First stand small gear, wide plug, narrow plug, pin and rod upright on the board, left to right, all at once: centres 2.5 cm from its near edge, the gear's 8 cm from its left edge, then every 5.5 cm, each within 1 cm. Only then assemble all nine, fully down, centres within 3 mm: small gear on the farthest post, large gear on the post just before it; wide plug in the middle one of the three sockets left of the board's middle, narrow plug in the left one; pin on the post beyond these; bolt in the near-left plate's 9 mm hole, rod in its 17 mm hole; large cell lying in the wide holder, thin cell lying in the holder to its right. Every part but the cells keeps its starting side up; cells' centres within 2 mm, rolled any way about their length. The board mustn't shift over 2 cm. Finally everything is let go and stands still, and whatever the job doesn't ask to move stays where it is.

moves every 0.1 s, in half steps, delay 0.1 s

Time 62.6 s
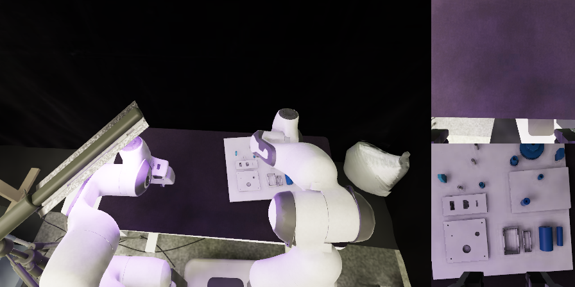C556 R559749401499600499600501498033e552641297 L429729358498600500600502493078e424644243

R518548583
R519552587502494500500
R522556596502494500500
R518548579
R518554581
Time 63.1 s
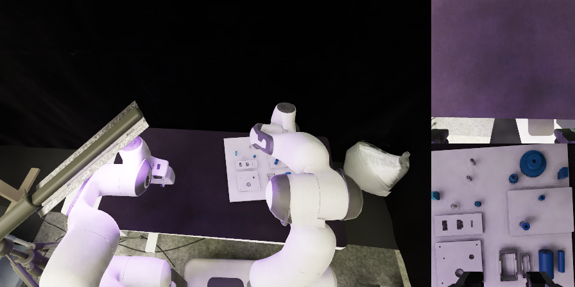C556 R561755413499600499600501500033e552646310 L429729358498600500600502493078e424644243

R517558585500496500500
R517562593
R516552577
R516560577502494500500
R516564579
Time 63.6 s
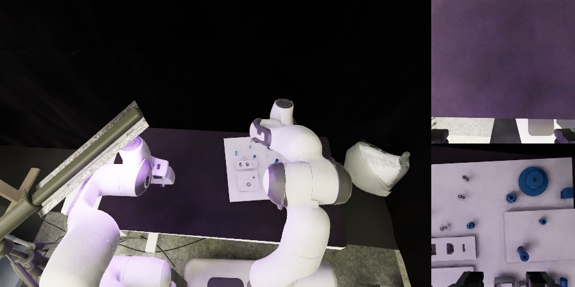C556 R563763426500600499600500501033e553654323 L429729358498600500600502493078e424644243

R517570587
R513560571
R513570569
R513578569500494502500
R513580569502494502500
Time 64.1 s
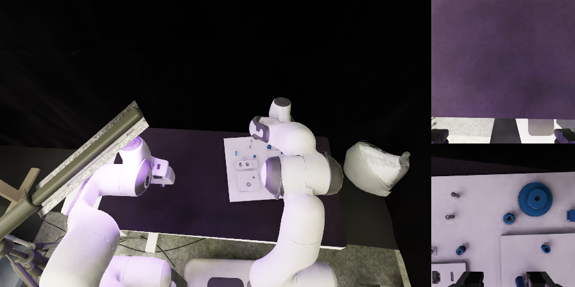C556 R564772436500600499600500503033e554664333 L429729358498600500600502493078e424644243

R512570559
R509568547
R506562538
R505556532
R505552528502496502500
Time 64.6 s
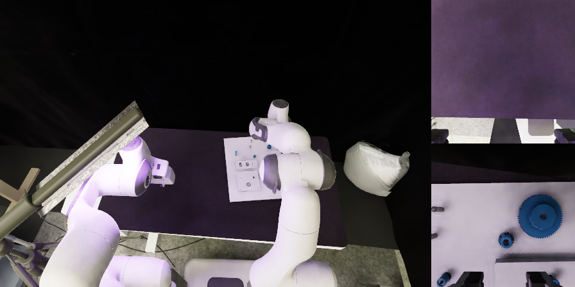C556 R566782442501600499600499504033e555672340 L429729358498600500600502493078e424644243

R504546524
R504536522
R504532518
R504530516
R503532514
